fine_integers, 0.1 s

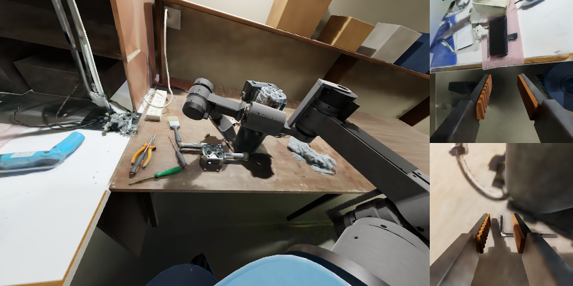R 556 -406 25, 0 -59 -81, -100 -1 0, 25. L 412 486 207, 49 -2 -87, -46 -86 -24, 30. Base. Head -33 48. Camera 218 -28 431, 53 -50 -68, -50 -84 22
55557,-40594,2483,18686,-18559,6056,2493,41177,48605,20663,-28249,7877,-7450,3022,0,0,0,-5788,8317

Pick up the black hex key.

55582,-40744,2320,18686,-18559,6056,2422,41179,48605,20661,-28266,7858,-7432,2988,-31,3,1,-5771,8314
